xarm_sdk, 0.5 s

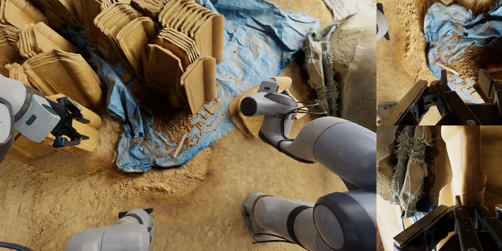R 481 -456 201, 30 -72 -63, -15 62 -77, 9. L 347 321 473, 0 -17 -99, 100 0 0, 49. Camera 148 30 1015, 30 -4 -95, -13 -99 0
right.set_servo_cartesian([480.9, -456.0, 200.9, -129.3, 4.6, -161.2])
right.set_gripper_position(91)
left.set_servo_cartesian([347.0, 320.6, 473.2, 179.8, 9.8, 89.7])
left.set_gripper_position(469)

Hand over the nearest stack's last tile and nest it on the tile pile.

right.set_servo_cartesian([464.2, -414.1, 143.0, -113.8, 4.9, -160.5])
right.set_gripper_position(253)
left.set_servo_cartesian([346.8, 320.8, 473.3, 179.8, 9.9, 89.7])
left.set_gripper_position(471)
